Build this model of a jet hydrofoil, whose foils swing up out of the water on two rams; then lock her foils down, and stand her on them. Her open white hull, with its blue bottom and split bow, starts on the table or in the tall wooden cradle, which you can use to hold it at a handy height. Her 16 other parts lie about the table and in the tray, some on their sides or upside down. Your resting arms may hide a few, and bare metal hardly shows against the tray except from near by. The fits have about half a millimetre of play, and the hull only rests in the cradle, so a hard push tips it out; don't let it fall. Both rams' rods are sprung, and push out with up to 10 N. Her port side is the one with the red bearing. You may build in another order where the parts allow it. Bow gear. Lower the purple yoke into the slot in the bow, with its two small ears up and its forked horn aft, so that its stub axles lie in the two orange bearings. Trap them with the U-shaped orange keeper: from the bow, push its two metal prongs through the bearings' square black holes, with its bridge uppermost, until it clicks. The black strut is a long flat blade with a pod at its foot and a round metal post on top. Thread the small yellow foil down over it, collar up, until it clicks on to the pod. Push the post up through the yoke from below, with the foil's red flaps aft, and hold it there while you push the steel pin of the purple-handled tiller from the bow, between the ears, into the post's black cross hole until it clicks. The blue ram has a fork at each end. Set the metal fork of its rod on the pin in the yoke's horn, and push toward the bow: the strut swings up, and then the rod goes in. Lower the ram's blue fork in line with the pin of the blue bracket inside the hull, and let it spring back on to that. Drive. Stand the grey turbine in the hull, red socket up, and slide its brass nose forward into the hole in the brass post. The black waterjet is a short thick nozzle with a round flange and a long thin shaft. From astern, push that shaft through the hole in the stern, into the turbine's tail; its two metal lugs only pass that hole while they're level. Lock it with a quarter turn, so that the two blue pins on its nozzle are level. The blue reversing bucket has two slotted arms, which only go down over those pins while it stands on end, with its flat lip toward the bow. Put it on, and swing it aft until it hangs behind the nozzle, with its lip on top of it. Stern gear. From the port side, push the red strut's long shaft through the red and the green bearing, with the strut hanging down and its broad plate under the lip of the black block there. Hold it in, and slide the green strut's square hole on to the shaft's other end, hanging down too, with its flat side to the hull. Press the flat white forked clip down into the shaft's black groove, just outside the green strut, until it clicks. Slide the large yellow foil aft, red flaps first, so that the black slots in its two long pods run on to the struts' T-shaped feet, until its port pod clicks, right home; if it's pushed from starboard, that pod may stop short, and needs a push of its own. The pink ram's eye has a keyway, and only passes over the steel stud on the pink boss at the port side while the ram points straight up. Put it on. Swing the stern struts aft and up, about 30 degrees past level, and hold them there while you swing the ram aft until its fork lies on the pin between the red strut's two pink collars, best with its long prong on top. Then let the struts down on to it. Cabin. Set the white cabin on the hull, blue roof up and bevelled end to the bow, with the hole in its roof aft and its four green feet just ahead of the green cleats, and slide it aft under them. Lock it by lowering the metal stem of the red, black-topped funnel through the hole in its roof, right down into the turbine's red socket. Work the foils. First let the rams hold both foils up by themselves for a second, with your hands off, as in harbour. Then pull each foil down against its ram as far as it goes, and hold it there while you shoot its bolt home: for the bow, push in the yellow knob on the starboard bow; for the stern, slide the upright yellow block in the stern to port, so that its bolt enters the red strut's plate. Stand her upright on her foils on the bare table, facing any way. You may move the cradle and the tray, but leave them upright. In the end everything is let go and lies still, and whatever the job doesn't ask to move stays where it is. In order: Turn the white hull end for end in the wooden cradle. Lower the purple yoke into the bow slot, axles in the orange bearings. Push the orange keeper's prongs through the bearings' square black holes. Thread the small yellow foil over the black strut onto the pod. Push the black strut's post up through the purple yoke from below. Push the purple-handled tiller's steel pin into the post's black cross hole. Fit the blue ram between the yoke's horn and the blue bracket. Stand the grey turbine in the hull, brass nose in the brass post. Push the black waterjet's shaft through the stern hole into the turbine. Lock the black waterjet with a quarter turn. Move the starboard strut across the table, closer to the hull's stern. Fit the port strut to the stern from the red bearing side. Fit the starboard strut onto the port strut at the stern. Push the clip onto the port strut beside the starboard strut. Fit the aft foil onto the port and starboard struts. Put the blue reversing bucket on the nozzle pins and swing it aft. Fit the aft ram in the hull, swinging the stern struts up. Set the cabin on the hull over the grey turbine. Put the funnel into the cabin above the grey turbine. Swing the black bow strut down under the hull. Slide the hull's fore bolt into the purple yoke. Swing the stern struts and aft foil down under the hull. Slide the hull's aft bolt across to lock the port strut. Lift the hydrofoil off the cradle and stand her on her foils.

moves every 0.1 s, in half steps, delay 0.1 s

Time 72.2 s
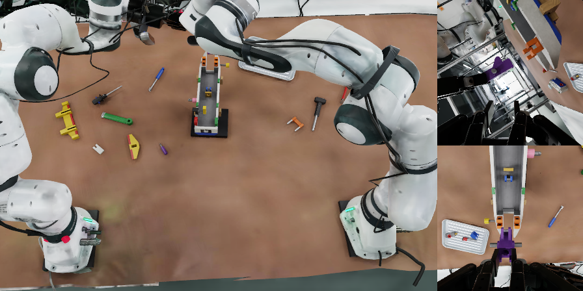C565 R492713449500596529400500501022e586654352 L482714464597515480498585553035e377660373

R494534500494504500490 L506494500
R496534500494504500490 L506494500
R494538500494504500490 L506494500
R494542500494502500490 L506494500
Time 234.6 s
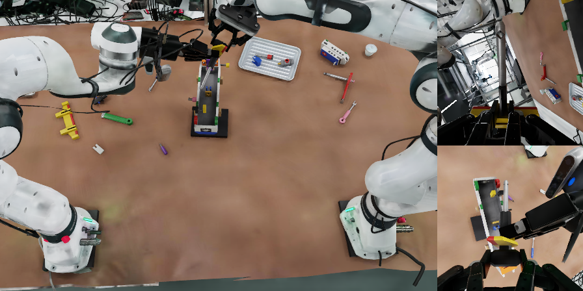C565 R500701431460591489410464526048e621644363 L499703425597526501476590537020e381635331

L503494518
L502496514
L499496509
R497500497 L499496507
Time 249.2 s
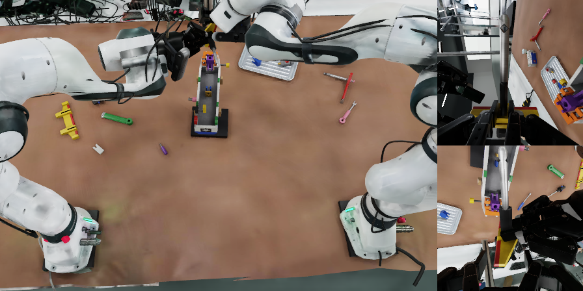C565 R494696449465583543407472478061e617640355 L494705446582530549473595488020e384636331

R484534509
R485524506
R486518503
R486514503
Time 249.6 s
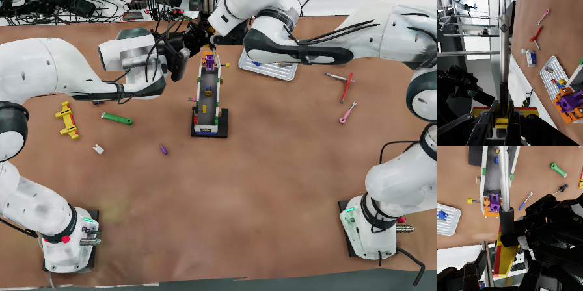C565 R493701451465583543406472479061e617642358 L494706446582530549472595488020e384636331

R486516502
R487516499
R485520500 L503496501
R484524498 L503496501
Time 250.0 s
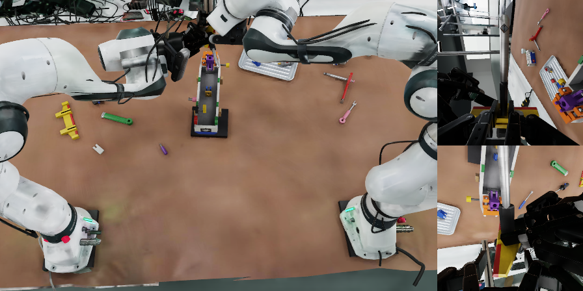C565 R493701452465583544406472479061e616643359 L494706446582530549472595488020e384636331

R484526498 L503496501
R484524493 L504494500
R485520491 L504492500
R487518488 L506492500
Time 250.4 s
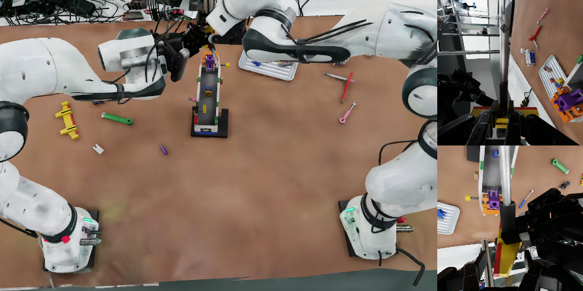C565 R492702454465583544406472479061e616643361 L493706446582531549472595487020e384636331

R488516487 L506490500
R488516486 L506492500
R490514487 L503492503
R490510487 L500492504
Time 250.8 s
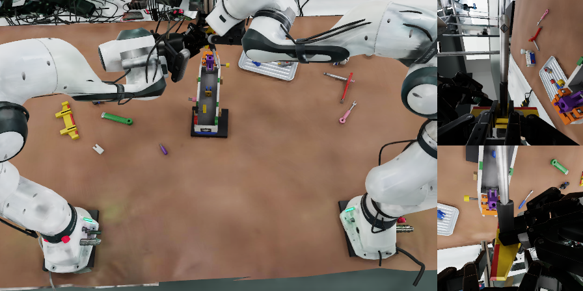C565 R492703454465583544406471479061e616644361 L494706445582530549472595488020e384636331

R492510486 L498492505
R492510486 L498494505
R492510486 L498494505
R492510486 L498494505
R492510486 L498494505
R492510486 L498494505
R493510488 L498494505
R493510488 L500494504
R492510486 L498494505
R493510488 L498496505
R493510488 L498496505
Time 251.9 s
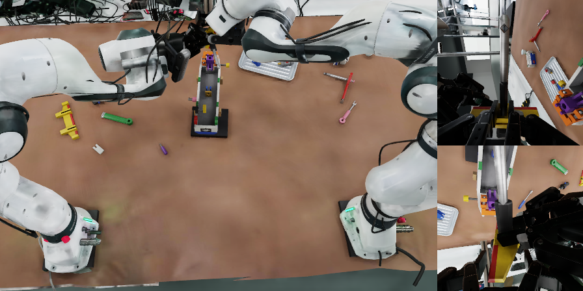C565 R491703454465583544407471479061e616644361 L494706445582530548472595488020e384636331

R493510488 L496496506
R496504484 L496496506
R497500482 L496496506
R500494478 L496496506
R501490476 L496496506
R503492475 L496498506
R503494475 L498500505
R505496474 L498502505
R505498476 L498504505
